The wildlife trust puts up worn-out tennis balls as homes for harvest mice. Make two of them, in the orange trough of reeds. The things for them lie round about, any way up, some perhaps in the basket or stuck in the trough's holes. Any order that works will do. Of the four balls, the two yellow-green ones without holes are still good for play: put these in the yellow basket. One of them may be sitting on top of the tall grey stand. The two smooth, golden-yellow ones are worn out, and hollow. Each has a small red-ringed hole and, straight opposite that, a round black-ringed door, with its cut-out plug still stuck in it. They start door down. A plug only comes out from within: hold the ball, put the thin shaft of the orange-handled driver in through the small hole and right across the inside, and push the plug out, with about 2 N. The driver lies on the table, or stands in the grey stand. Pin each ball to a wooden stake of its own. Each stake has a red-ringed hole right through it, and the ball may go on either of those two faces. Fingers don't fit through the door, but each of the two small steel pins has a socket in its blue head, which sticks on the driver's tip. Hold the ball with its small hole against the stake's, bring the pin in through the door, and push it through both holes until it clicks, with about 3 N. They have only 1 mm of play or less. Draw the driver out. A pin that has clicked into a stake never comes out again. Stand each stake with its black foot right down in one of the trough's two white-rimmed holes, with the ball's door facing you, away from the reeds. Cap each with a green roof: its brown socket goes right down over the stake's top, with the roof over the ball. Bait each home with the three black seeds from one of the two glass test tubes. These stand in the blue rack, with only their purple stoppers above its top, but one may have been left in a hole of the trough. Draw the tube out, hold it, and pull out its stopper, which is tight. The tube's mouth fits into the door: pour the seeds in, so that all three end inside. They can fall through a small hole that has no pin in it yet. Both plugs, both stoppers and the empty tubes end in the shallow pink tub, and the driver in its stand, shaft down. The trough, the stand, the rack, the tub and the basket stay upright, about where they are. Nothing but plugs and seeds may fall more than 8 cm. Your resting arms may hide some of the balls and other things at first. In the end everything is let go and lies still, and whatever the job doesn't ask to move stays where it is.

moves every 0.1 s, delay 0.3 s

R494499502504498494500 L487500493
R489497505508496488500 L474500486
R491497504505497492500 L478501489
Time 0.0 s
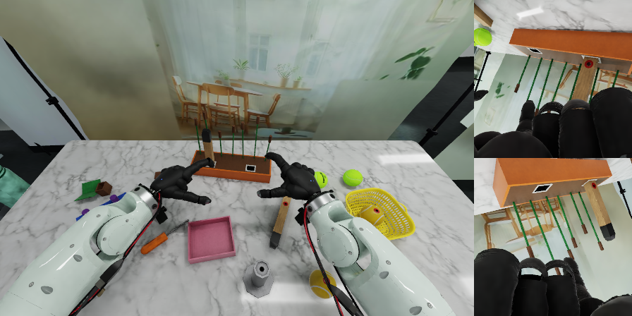C547 R525618334416545529482526405093e584588213 L478622330579562506505484599094e413587218

R494498503504497493500 L479501488
R493499503505497491500 L474500484
R491497504506496491500 L466502482
R494498503504497494500 L478501488
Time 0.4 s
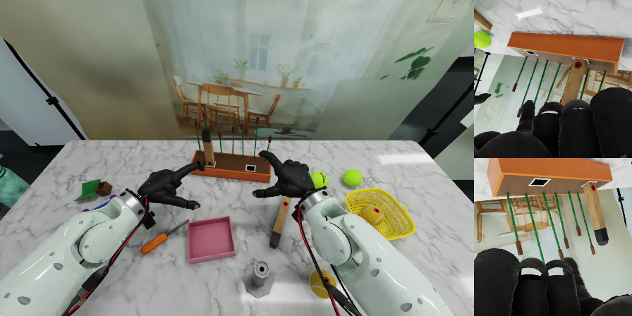C547 R522617335420553529489535407093e584588216 L471622326579562506505484599094e409585214

R495498503504498494500 L478501488
R493498503505497491500 L473499484
R491497504506497490500 L466502482
R494498503504498494500 L478502488
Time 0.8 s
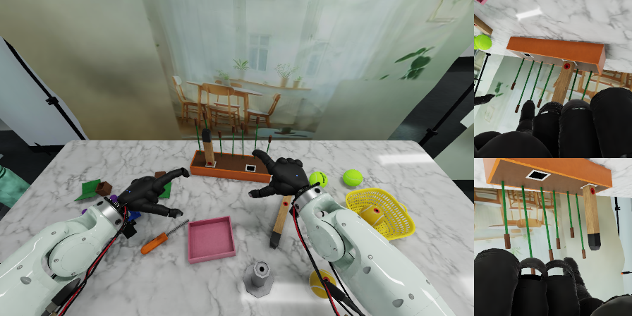C547 R519616336425560529498542409093e584587218 L460622321579561506505484599094e403582209

R491498503505497492494 L492502495
R488497505508495487494
R486495506509494485493
R487496507509494485495
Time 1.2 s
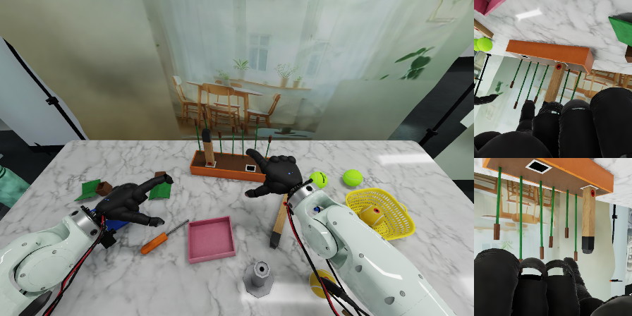C547 R516616337432566531506548413092e584587221 L451622316578562506504484599094e398578204

R486497506509495485494
R486497506509495485500
R485496506509494486494
R485495506509494486500
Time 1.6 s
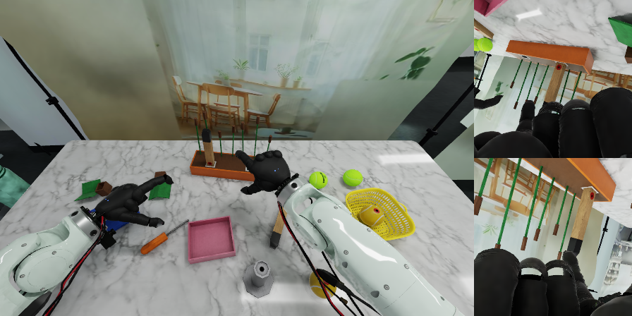C547 R511614339445575536525556421081e584585226 L451622315578562506504484599094e398578204

R485496506509495485494
R484496506509495485500
R484496506509494485494
R485496506509494485500
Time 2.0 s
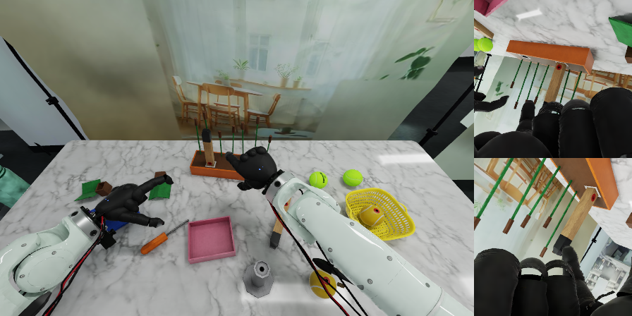C547 R505613342459581543543558431072e583583232 L451622315578562506505484599094e398578204

R485496506509494486494
R484496505509494486500
R485497506509495485494
R485497506509494485500
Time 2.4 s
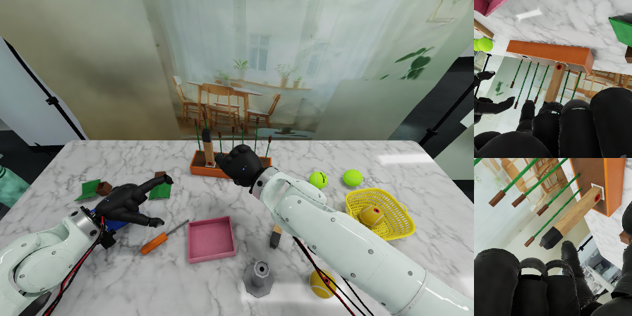C547 R499612344474582551561555443063e582581238 L451622315578562506505484599094e398578204

R485496506509494485494
R485496506509495485500
R484496506509494485500
R485497506509494485500
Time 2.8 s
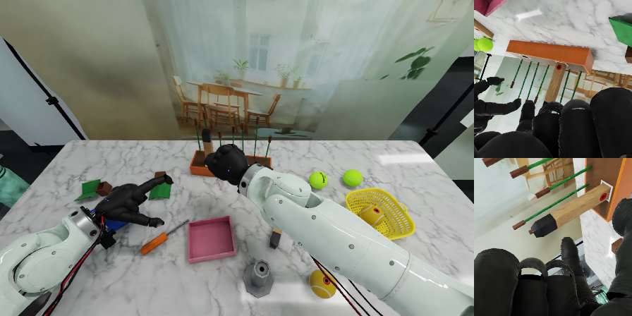C547 R493611347487579560577547456054e579579244 L451622315578562506505484599094e398578204

R486497507509495485500
R485497506509495485500
R485497506509494485500
R486497507509494485500
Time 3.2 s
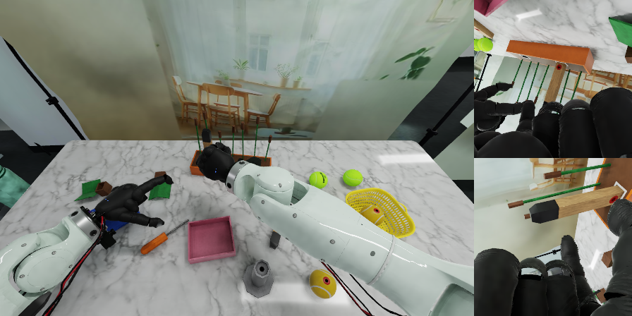C547 R487610349499571570589533468050e576576250 L451622315578562506505484599094e398578204

R486497508509495485500
R487498507508495486500
R491499505505496491500
R495500506503498495500
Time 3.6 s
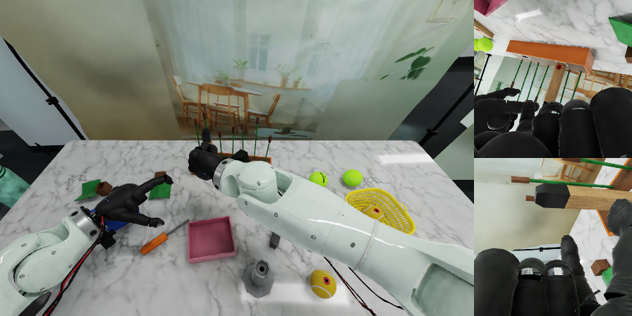C547 R482609352507560579596516479050e572572256 L451622315578562506505484599094e398578204

R497502507502499496500
R496502507502499496500
R497501507502499497500
R497501506502499497500
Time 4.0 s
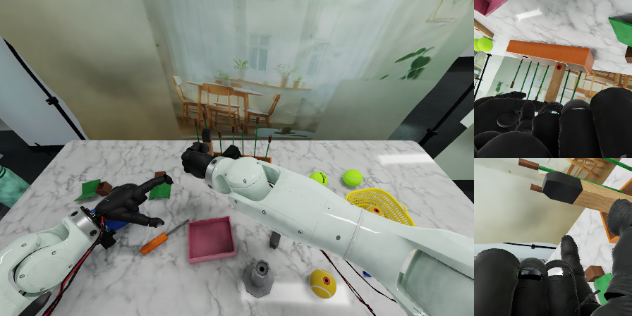C547 R478608354511554584599506484050e568569259 L451622315578562506505484599094e398578204

R497502506502499496500
R497501505502499497500
R498500503
hold
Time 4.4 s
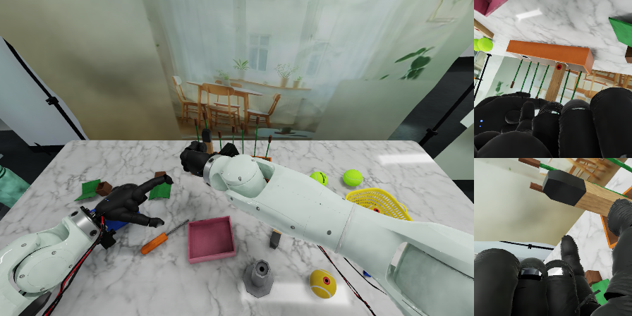C547 R477609357512551585599501485050e565568261 L451622315578562506505484599094e398578204

hold
hold
hold
R501504509500499501500
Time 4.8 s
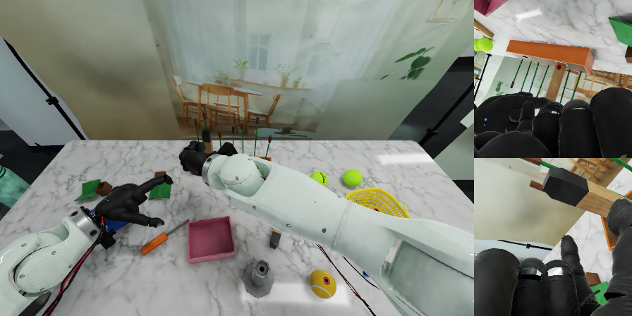C547 R476610358513550586599500486050e564568262 L451622315579562506505484599094e398578204

R502508517
R505508516
R503507513501500500500
R502506512
R503506511
R502504509
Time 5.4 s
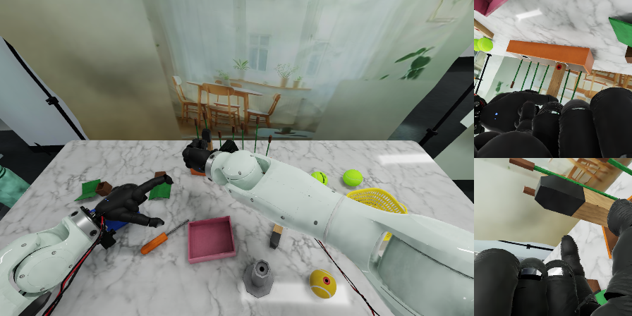C547 R477612363511549586599501487050e560567263 L451622315579562506505484599094e398578204

R501503505
R502503505
R501503506
R501503507
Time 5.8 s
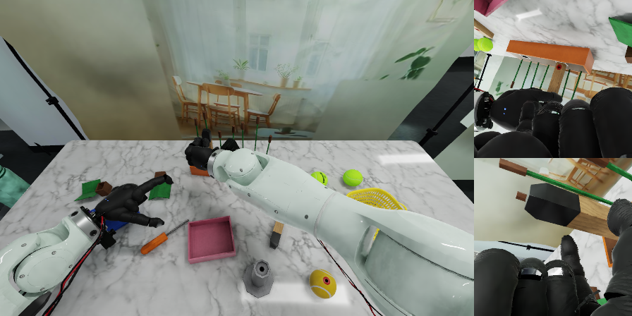C547 R477614367511549587599501487050e556566264 L451622315579562506505484599094e398578204

R501503506
R501502504500500500460
R501501501500500500460
R501500500500500500480
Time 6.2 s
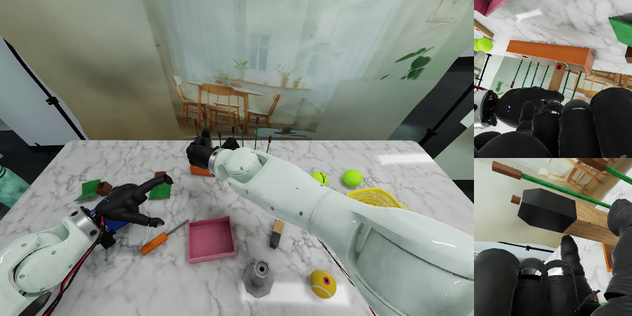C547 R478615369510549587599501487050e554565264 L451622315579562506505484599094e398578204

R501500500500500500480
R501500500500500500480
hold
hold
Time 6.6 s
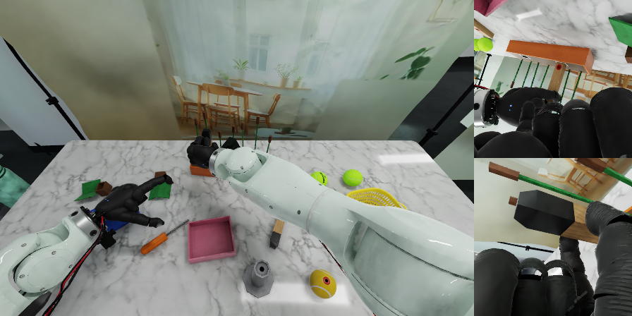C547 R478616369510549587599501488024e553565264 L451622315579562506505484599094e398578204

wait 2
R500495500
R500489500
R500470501
R500454501
R502460498500502503490
R504475493498504505490
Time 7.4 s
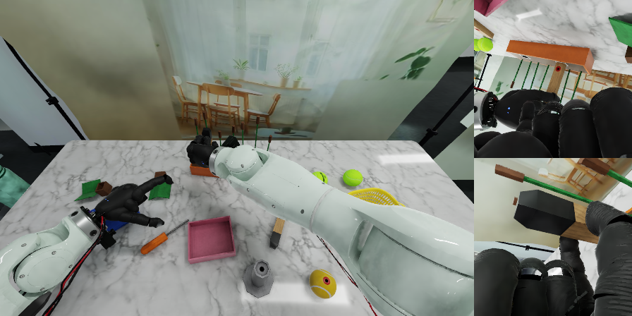C547 R478613369511549586599500488024e555565265 L451622315579562506505484599094e398578204

R507496488494507509490
R508506487492509512490
R509513486491510512490
R509513487491510512490
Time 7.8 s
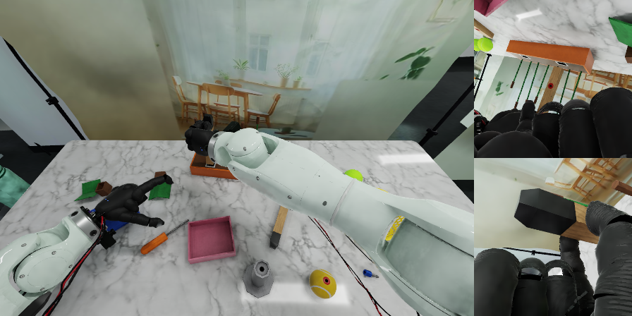C547 R480601368513552584598505482024e563564265 L451622315579562506505484599094e398578204

R509513487491510513490
R509513488491511513490
R509513488491511513490
R508513488491510513490
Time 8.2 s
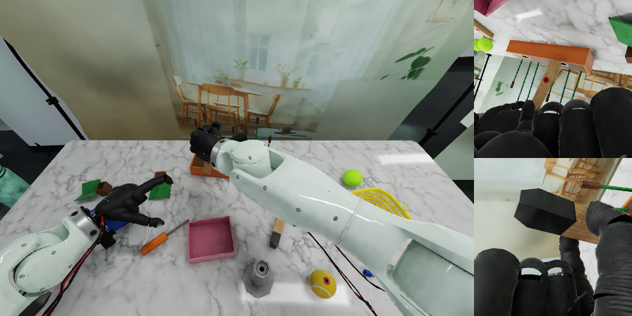C547 R485605363514565575593518467024e566570260 L451622315579562506505484599094e398578204

R509514488491511513490
R510513489491511512490
R509513488491510512490
R508512489491511513490
